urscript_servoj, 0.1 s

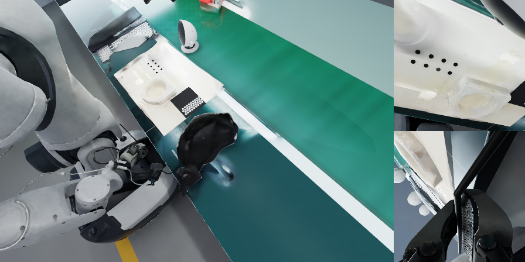R joints -165 -77 106 -127 18 -4 34, 85 -209 50, 64 51 -57, -65 -3 -76, 3. L joints -15 -53 15 -72 -39 57 -58, 523 223 212, 7 -8 -99, 48 -87 10, 121. Camera 187 -578 625, 14 43 -89, 78 -60 -16
servoj([-2.8849, -1.3406, 1.8525, -2.2102, 0.3189, -0.0768, 0.6005]) # right
rq_move(248) # right
servoj([-0.2644, -0.9200, 0.2571, -1.2617, -0.6744, 0.9947, -1.0193]) # left
rq_move(0) # left

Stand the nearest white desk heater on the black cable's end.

servoj([-2.8617, -1.3875, 1.7717, -2.3693, 0.2499, 0.1983, 0.4528]) # right
rq_move(255) # right
servoj([-0.4574, -1.0090, 0.5998, -1.2543, -1.2884, 0.9999, -0.6167]) # left
